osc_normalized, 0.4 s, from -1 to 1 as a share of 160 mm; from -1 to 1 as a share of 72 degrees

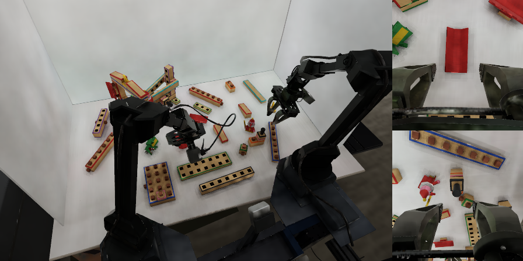R 249 -328 160, 5 26 -96, -98 21 1, 43. L 346 20 84, 49 -3 -87, -3 -100 2, 63. Camera -220 190 828, 60 -24 -76, -38 -92 -1

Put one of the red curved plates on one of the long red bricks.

[0.000, 0.000, 0.000, 0.000, 0.000, 0.000, -0.28, 0.034, 0.013, -0.054, 0.004, -0.002, 0.003, -0.86]
